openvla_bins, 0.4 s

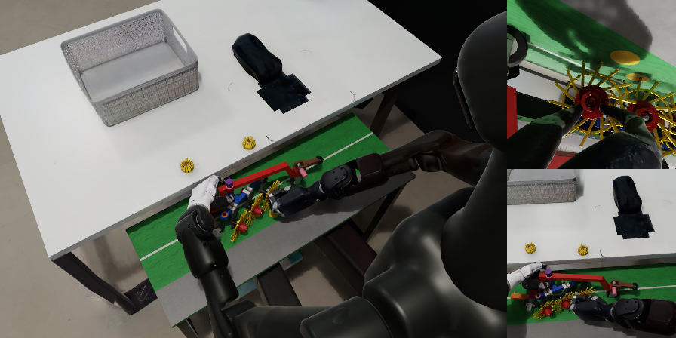R 55 78 1091, -60 -22 77, -55 81 -19, 17, tips 0 91 166, -1 129 182, -14 93 121, -32 100 124, -51 106 119. L -60 64 1046, 65 17 74, -37 -78 50, 19, tips -3 104 162, -4 148 168, 12 111 112, 28 109 113, 48 110 110. Camera 882, 0 -55 -84

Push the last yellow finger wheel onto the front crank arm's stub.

124 126 128 132 120 131 0 128 128 128 128 128 128 128 128 128 128 128 128 128 128 128 127 128 128 129 128 128 0 128 128 128 128 128 128 128 128 128 128 128 128 128 128 128
